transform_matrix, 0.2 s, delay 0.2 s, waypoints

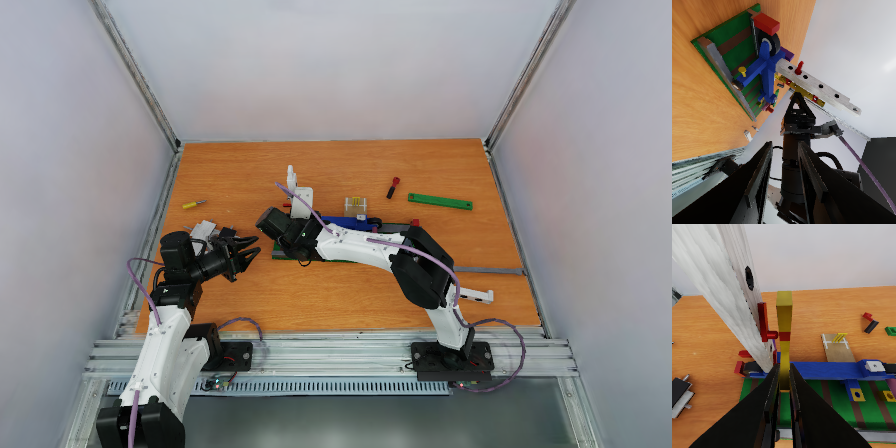R 348 76 157, 86 -2 -50, -3 -100 -1, 7. L 229 193 183, 61 -73 -30, 53 10 84, 27. Camera -173 -9 944, 52 0 -85, 0 -100 0
right matrix: 0.501 -0.033 0.865 0.348 -0.027 -0.999 -0.023 0.076 0.865 -0.012 -0.501 0.157; gripper: 0.007
left matrix: 0.583 0.535 0.612 0.229 0.676 0.099 -0.730 0.193 -0.451 0.839 -0.304 0.183; gripper: 0.027

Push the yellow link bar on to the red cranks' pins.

right matrix: 0.505 -0.039 0.862 0.348 -0.026 -0.999 -0.031 0.080 0.863 -0.007 -0.505 0.153; gripper: 0.000
left matrix: 0.584 0.536 0.610 0.229 0.673 0.101 -0.733 0.193 -0.455 0.838 -0.302 0.183
